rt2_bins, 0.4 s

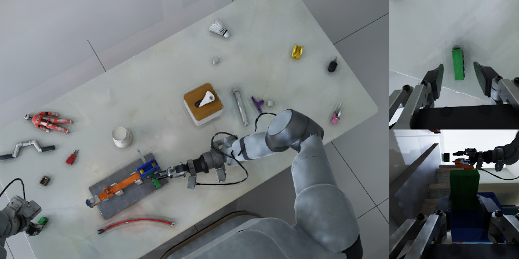R 343 52 78, 23 97 0, 1 0 100, 32. L 398 480 56, 1 0 -100, -89 -46 -1, 43. Camera 143 0 1365, 21 -12 -97, -48 -88 0

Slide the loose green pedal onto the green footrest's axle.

0 128 128 128 128 128 128 255 127 129 111 128 129 129 147
